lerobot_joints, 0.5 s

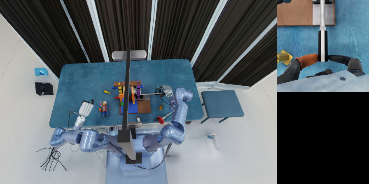R joints 70 -76 -27 -91 -29 60 17, 457 -249 75, -2 50 -87, 100 0 -2, 18, tips 4 103 106, -8 120 133, -13 79 74, -29 85 66, -47 88 59. L joints -13 -87 6 -61 102 110 42, 342 345 198, 76 0 -64, 52 -60 61, 30, tips -2 101 114, 14 130 135, 23 76 91, 36 82 75, 55 87 71. Camera -157 -29 1265, 47 -2 -88, -5 -100 -1
{"right_j1.pos": 70.0, "right_j2.pos": -75.9, "right_j3.pos": -26.6, "right_j4.pos": -91.5, "right_j5.pos": -28.9, "right_j6.pos": 59.8, "right_j7.pos": 16.5, "right_grip.pos": 17, "right_thumb_x.pos": 3.5, "right_thumb_y.pos": 103.0, "right_thumb_z.pos": 106.4, "right_index_x.pos": -8.1, "right_index_y.pos": 120.1, "right_index_z.pos": 132.8, "right_middle_x.pos": -12.8, "right_middle_y.pos": 78.6, "right_middle_z.pos": 73.8, "right_ring_x.pos": -29.0, "right_ring_y.pos": 84.6, "right_ring_z.pos": 65.9, "right_little_x.pos": -46.6, "right_little_y.pos": 87.6, "right_little_z.pos": 58.9, "left_j1.pos": -12.8, "left_j2.pos": -87.3, "left_j3.pos": 5.7, "left_j4.pos": -60.5, "left_j5.pos": 102.4, "left_j6.pos": 110.5, "left_j7.pos": 41.7, "left_grip.pos": 28, "left_thumb_x.pos": -2.0, "left_thumb_y.pos": 101.2, "left_thumb_z.pos": 113.6, "left_index_x.pos": 14.5, "left_index_y.pos": 129.8, "left_index_z.pos": 134.5, "left_middle_x.pos": 22.8, "left_middle_y.pos": 75.7, "left_middle_z.pos": 91.4, "left_ring_x.pos": 36.4, "left_ring_y.pos": 81.6, "left_ring_z.pos": 75.5, "left_little_x.pos": 54.8, "left_little_y.pos": 87.4, "left_little_z.pos": 71.4}

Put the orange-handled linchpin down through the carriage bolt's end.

{"right_j1.pos": 70.0, "right_j2.pos": -75.9, "right_j3.pos": -26.6, "right_j4.pos": -91.6, "right_j5.pos": -28.7, "right_j6.pos": 59.8, "right_j7.pos": 16.4, "right_grip.pos": 0, "right_thumb_x.pos": 3.5, "right_thumb_y.pos": 102.8, "right_thumb_z.pos": 106.9, "right_index_x.pos": -8.0, "right_index_y.pos": 119.4, "right_index_z.pos": 132.6, "right_middle_x.pos": -12.8, "right_middle_y.pos": 78.6, "right_middle_z.pos": 73.8, "right_ring_x.pos": -28.9, "right_ring_y.pos": 84.6, "right_ring_z.pos": 65.8, "right_little_x.pos": -46.6, "right_little_y.pos": 87.6, "right_little_z.pos": 58.8, "left_j1.pos": -12.4, "left_j2.pos": -87.0, "left_j3.pos": 5.4, "left_j4.pos": -59.4, "left_j5.pos": 102.3, "left_j6.pos": 110.5, "left_j7.pos": 40.0, "left_grip.pos": 35, "left_thumb_x.pos": -2.2, "left_thumb_y.pos": 101.7, "left_thumb_z.pos": 112.9, "left_index_x.pos": 14.5, "left_index_y.pos": 129.7, "left_index_z.pos": 134.5, "left_middle_x.pos": 22.8, "left_middle_y.pos": 75.7, "left_middle_z.pos": 91.4, "left_ring_x.pos": 36.4, "left_ring_y.pos": 81.6, "left_ring_z.pos": 75.5, "left_little_x.pos": 54.8, "left_little_y.pos": 87.4, "left_little_z.pos": 71.4}
